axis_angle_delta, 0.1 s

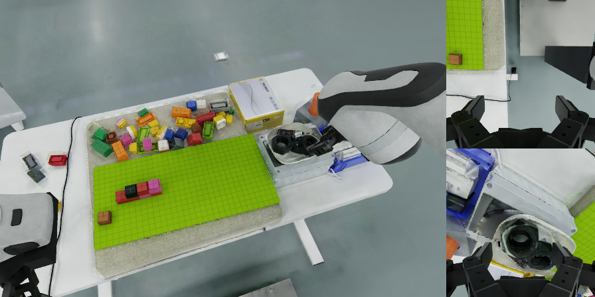R 514 -373 190, 38 19 -91, -53 84 -5, 72. L 325 254 303, -3 -1 -100, -100 -2 3, 85. Camera 150 0 809, 54 -15 -82, -27 -96 0

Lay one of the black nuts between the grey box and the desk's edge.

right position: 0.6 -0.1 -0.7; rotation: -0.54 -0.65 -0.54 0.3; gripper: 7.2
